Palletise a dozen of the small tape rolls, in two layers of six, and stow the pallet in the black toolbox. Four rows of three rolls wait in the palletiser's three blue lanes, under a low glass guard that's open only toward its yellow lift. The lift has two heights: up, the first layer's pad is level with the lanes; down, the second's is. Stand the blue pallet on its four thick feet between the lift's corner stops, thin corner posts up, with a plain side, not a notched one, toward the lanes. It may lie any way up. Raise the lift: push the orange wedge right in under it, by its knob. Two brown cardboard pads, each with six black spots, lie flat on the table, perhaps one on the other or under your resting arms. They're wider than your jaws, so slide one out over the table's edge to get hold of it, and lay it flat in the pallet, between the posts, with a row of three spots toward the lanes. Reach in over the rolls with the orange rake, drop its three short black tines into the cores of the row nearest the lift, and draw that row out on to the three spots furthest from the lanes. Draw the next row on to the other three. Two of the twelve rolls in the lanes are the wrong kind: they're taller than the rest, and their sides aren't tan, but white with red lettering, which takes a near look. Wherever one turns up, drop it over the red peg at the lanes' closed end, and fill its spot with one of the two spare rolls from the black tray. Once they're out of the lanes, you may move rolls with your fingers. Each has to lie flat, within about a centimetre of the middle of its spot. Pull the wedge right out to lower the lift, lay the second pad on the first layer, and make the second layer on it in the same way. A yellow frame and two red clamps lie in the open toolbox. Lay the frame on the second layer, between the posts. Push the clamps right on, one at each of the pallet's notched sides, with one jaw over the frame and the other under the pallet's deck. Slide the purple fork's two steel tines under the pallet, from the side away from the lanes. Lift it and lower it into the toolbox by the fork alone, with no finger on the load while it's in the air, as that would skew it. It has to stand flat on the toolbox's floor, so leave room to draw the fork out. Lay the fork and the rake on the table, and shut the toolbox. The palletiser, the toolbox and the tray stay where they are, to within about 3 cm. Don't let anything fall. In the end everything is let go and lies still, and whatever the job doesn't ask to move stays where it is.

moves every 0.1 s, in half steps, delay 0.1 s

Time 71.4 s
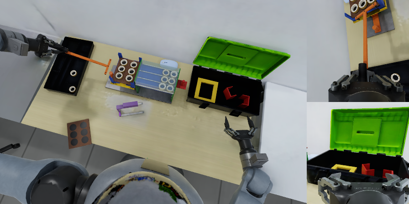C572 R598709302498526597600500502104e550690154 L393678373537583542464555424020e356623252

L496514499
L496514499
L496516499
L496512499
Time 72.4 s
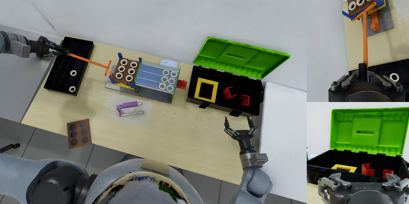C572 R598709302498526597600500502104e550690154 L393682373537583542464555424020e356623252

L504570493
L508572493
L507560494
L508552493
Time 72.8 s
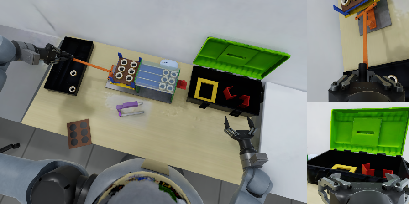C572 R598709302498526597600500502104e550690154 L393695373537583542464555424020e356623252

L513552496
L509556495
L505552496
L496530499
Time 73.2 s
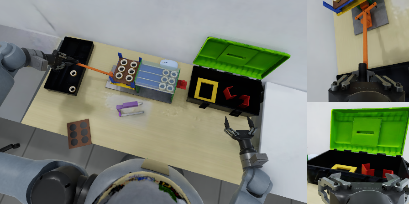C572 R598709302498526597600500502104e550690154 L395705373537583542464555424020e356623253

L492512500
L476500509
L460500512
L444502515
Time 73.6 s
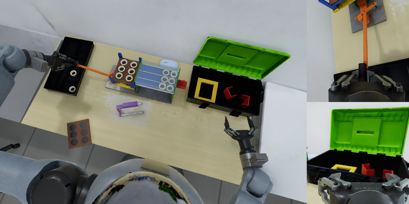C572 R598709302498526597600500502104e550690154 L392707373538583541463555425020e356622255

L430504517
L441504513
L455502511
L469502509
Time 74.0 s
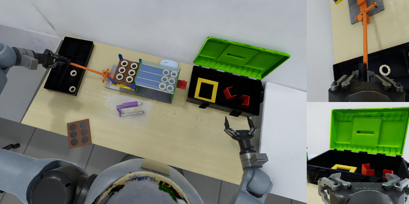C572 R598709302498526597600500502104e550690154 L382707376538583542464555425020e357622257

L473502506
L484502503
L496500501
L502484499
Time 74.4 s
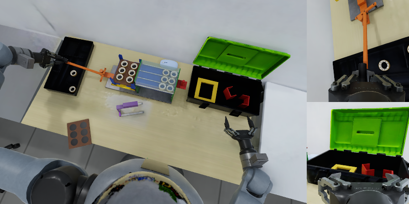C572 R598709302498526597600500502104e550690154 L379707377538583541464555425020e357622258

L508466498
L506434500
L505416503
L504442507
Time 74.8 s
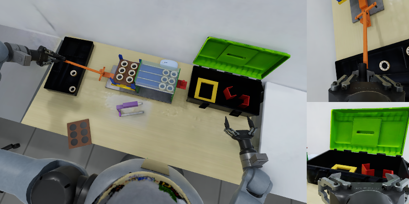C572 R598709302498526597600500502104e550690154 L379699376537584541464553424020e357622256

L503480503
hold
hold
hold
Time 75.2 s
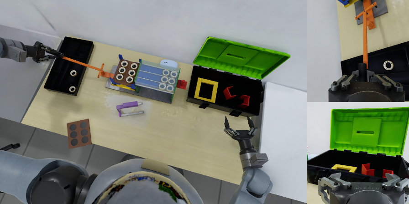C572 R598709302498526597600500502104e550690154 L380694376537583542464554424020e356622254

hold
L494512475499490496490
L489526449500482492490
L490530438501484489490
L496532439498486488490
L496532439498482488490
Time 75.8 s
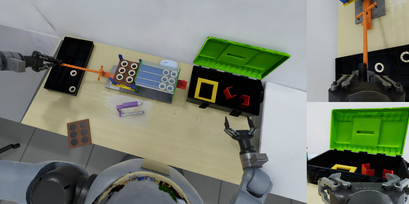C572 R598709302498526597600500502104e550690154 L377699367537581546476556421020e354625243

L491534436498482488490
L499522454500490492490
L497522455500488492490
L495526447500484487490
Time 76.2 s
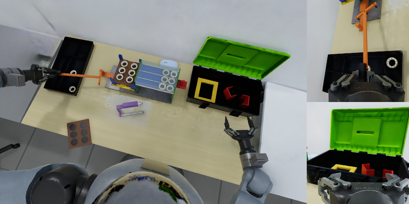C572 R598709302498526597600500502104e550690154 L375704356538578550490557419020e354628229

L488538433498480486490
L495524456500486492490
L497522455500488492490
L494526445501484489490
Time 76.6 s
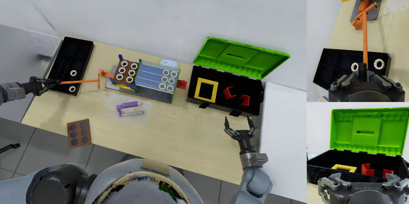C572 R598709302498526597600500502104e550690154 L373709345537575555505557418020e356630217

L486536431498480488490e521520429
L495524454497488490490e515518454
L497518461500488492490
L493522450501484489490
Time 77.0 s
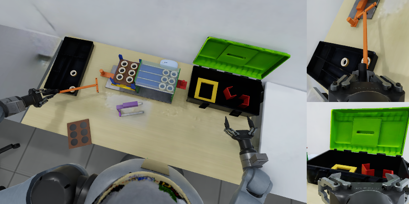C572 R598709302498526597600500502104e550690154 L370715334536573558518556419020e359633205

L489534434500480487490
L493522456500488492490
L497530463500490492490
L496536466500490492490
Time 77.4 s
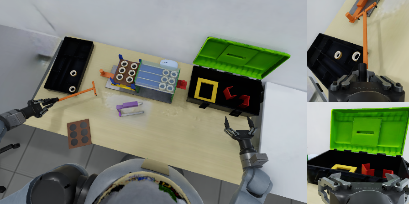C572 R598709302498526597600500502104e550690154 L368720324534570563531554422020e364635195

L492542461498490492490
L493528475501492496490
L494520481501494496490
L498518492
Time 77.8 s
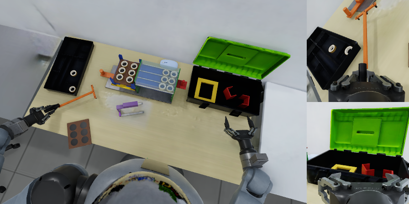C572 R598709302498526597600500502104e550690154 L367728317533569564539552424020e366636191

L498520501
L500520500
L501514502
L501510504
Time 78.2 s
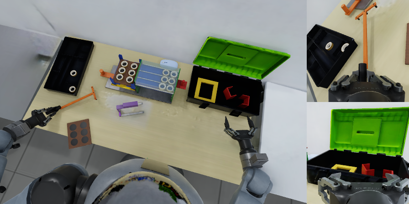C572 R598709302498526597600500502104e550690154 L367731317533569565540552424020e366638191

L501510504
L501510502
L499512502
L499508502
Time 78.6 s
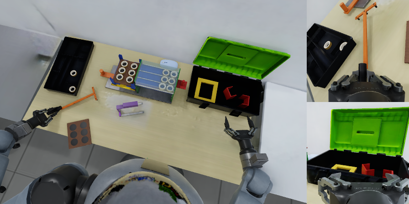C572 R598709302498526597600500502104e550690154 L367734317533569565540552424020e366639192

hold
hold
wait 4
L500500500500500500514
L500500500500500500510
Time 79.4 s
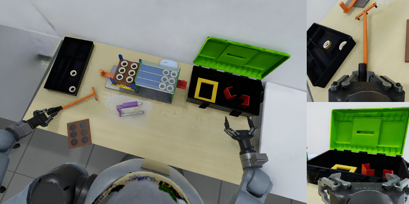C572 R598709302498526597600500502104e550690154 L367734317533568565540552425020e366639192

L500500500500500500508
hold
hold
hold
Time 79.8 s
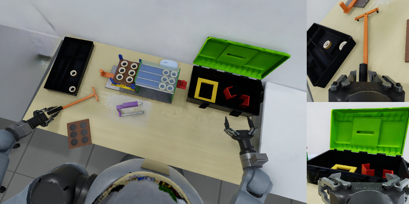C572 R598709302498526597600500502104e550690154 L367734317533568565540552425029e367638190

hold
L489470470
L477442442501500502500
L495450435509496510500
L529466443517496516500
L546474451517498514500
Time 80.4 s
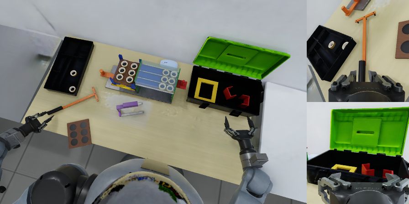C572 R598709302498526597600500502104e550690154 L365726307528567569538558428029e373635180

L552482457518500518500
L558490456522502525500
L549494469515502514500
L548498473517506514500
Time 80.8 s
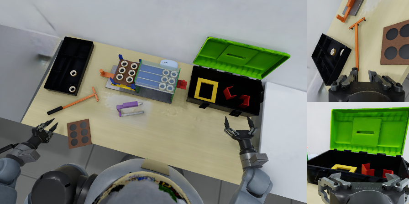C572 R598709302498526597600500502104e550690154 L373723297519561577528572436029e390636164

L547504461522510525500
L552512445525512520500
L547506448528514517500e552492472
L523510464516506510500e503468491
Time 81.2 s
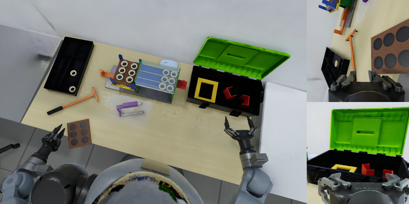C572 R598709302498526597600500502104e550690154 L384724289518549585510585449029e405640156

L517512453512508505500
L525502443523514506500
L516510443520506503500e505488496
L513510446520502498500e484482503
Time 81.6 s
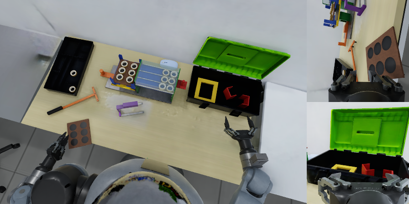C572 R598709302498526597600500502104e550690154 L389724280522536590502593462029e409638154

L522508433524508497500
L515512437518504497500
L514518444522498496500e486512508
L523518443528496496500e475520516
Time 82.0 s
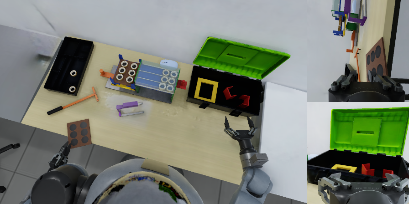C572 R598709302498526597600500502104e550690154 L393724269526519595503598479029e408639154

L524530447518498497500
L515536473511496501500
L510536493507494504500e486530515
L511534497507494504500e478524517
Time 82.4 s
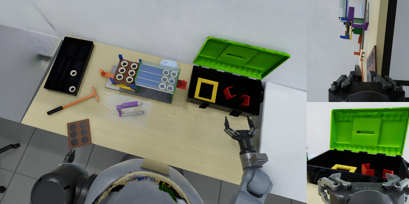C572 R598709302498526597600500502104e550690154 L398729262524506597503600493029e406644156

L511528495505496503500
L508524498502496501500
L506518498502496501500e488512510
L504514499e481508512
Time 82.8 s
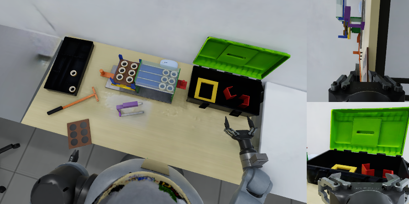C572 R598709302498526597600500502104e550690154 L399734261521503598502600497029e404649159

L505514496502500501500
L503512497
L506514498502498501500
L506512498
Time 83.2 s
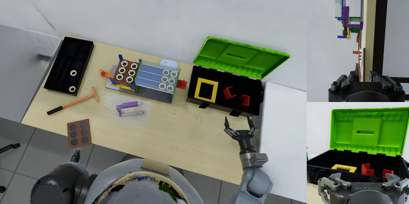C572 R598709302498526597600500502104e550690154 L400736261521501598501600499029e402651161

L504508499e488502508
Le483496507
hold
L499500496
